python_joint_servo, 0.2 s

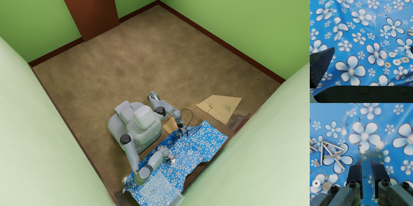R joints -139 -76 85 117 155 4 56, 376 34 73, 33 11 -94, 33 -94 1, 12. L joints 121 -72 -71 -135 -26 29 34, 295 320 108, 77 -26 -59, -29 -96 4, 101. Camera 440 -253 1860, -36 31 -88, 66 76 0
right.servo_j([-2.421, -1.333, 1.492, 2.047, 2.699, 0.062, 0.979])
right.gripper.move(0.012)
left.servo_j([2.117, -1.249, -1.235, -2.350, -0.451, 0.511, 0.585])
left.gripper.move(0.101)

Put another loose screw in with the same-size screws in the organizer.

right.servo_j([-2.525, -1.419, 1.567, 1.980, 2.715, 0.143, 1.080])
